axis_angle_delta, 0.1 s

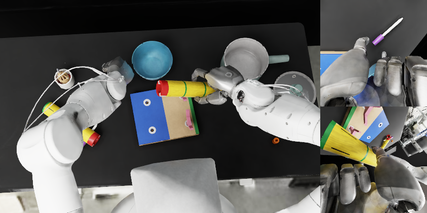R 463 -128 189, 6 49 -87, -100 2 -5, 45, tips -59 -64 200, -56 -121 200, -30 -76 98, -10 -80 92, 9 -86 81. L 578 140 44, 22 38 -90, 86 -51 0, 63, tips -53 61 196, -53 134 197, -25 80 96, -5 82 91, 13 87 82. Camera 124 27 1283, 26 -3 -96, -11 -99 0

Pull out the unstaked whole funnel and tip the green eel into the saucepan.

right position: 0.0 0.1 0.1; rotation: -0.04 0.59 -0.81 0.4; gripper: 3.7; thumb: 0.0 0.0 0.0
left position: 0.0 0.0 0.0; gripper: 6.6; thumb: 0.0 0.0 0.0; index: 0.0 0.0 0.0; middle: 0.0 0.0 0.0
